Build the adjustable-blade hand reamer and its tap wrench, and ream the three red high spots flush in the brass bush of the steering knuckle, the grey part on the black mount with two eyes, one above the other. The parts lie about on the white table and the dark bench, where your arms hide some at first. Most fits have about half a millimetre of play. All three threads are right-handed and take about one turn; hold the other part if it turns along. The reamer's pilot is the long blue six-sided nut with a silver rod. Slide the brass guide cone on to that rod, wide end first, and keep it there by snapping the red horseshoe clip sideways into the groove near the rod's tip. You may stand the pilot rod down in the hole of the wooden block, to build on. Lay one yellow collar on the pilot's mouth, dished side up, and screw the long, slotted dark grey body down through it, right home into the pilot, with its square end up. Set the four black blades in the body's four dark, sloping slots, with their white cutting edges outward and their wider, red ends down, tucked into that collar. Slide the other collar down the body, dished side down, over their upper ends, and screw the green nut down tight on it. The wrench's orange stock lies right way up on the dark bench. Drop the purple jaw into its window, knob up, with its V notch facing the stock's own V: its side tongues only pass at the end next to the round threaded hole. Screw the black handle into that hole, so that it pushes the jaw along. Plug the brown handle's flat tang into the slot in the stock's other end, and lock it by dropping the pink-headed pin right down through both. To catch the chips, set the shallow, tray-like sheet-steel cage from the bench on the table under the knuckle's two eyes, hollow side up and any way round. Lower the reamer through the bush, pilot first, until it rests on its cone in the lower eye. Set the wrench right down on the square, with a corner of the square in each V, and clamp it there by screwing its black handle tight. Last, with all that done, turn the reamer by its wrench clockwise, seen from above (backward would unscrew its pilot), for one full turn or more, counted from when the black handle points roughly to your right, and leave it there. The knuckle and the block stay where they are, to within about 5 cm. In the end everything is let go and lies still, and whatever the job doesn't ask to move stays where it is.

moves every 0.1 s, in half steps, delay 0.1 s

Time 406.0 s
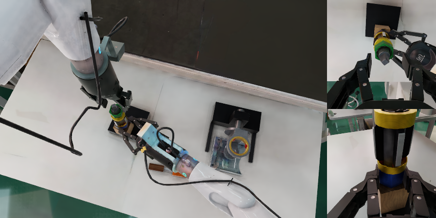C568 R467703318423527558560500580035e573654218 L470670317502600501597498477052e442559273

L498514502501494504500
L499510504
L497504505
L497500507
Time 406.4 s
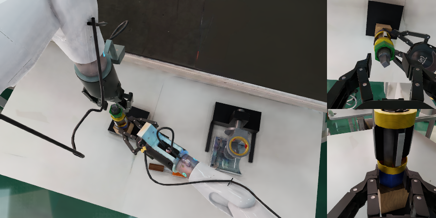C568 R467703318423527558560500580035e573654218 L470673316501600501598500480052e443560274

L497500507
L497500505
L497500505
hold
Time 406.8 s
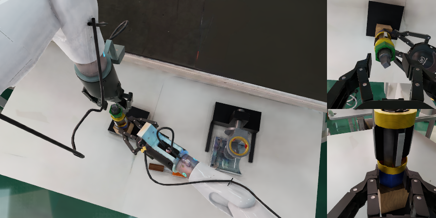C568 R467703318423527558560500580035e573654218 L470673316500600501598500480052e443560274

hold
hold
hold
L498506500
L496512501498498500500
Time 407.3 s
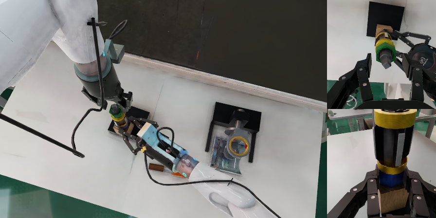C568 R467703318423527558560500580035e573654218 L470673317500600501598500480052e443560274

L496516499e505514507
L499516496
L502516498
L500514498
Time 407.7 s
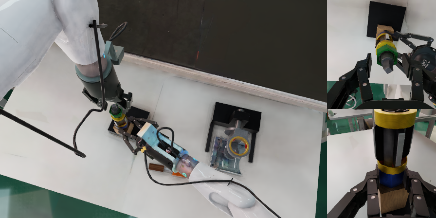C568 R467703318423527558560500580035e573654218 L469676317500600500598500481052e443562275

L498512498
L500512498
L500508498
L500504498e507508503
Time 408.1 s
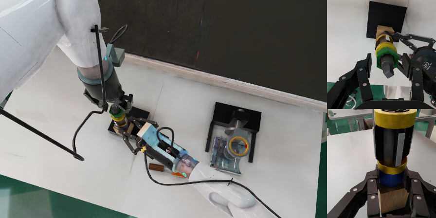C568 R467703318423527558560500580035e573654218 L469678317500600500598500481052e443563275

L500502498498500500460e507508503
L500502498498500500460e507508503
L501500496498502500460
L499500496498502500466
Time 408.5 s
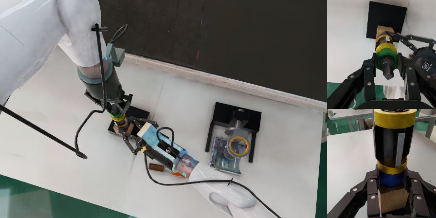C568 R467703318423527558560500580035e573654218 L469678318500600500598500481035e443564275

L499502496498500500466
L500502498500500500466
hold
hold
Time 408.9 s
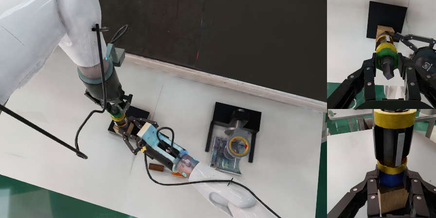C568 R467703318423527558560500580035e573654218 L469678318500600500598500481035e443564275

hold
hold
L500502498500546500490
L500502498500592500490
L500502498498602500490
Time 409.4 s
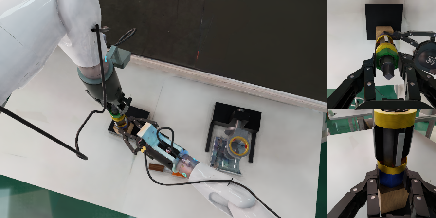C568 R467703318423527558560500580035e573654218 L469678317500600500590500457035e443564276

L498502498500602502490
L498502498500602502490
L496502501500604500490
L496502501500600500490
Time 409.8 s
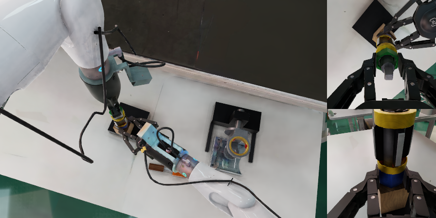C568 R467703318423527558560500580035e573654218 L470679316500600500531500405035e443566276

L496502503500600500490
L496502503500602502490
L497502505502602500490
L497502505502602500490
